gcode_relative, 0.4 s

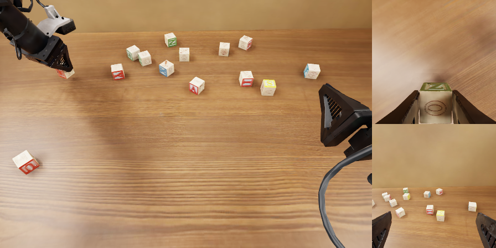R 243 -236 210, 99 13 1, 13 -99 -9, 91. L 524 326 52, 32 -20 -93, -46 -88 3, 30. Camera 10 9 442, 62 -1 -79, -2 -100 -1

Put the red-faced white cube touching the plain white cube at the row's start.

T2 G91 G1 X-63.6 Y-77.1 Z14.7 A1.6 B0.4 C-21.7 S17.8
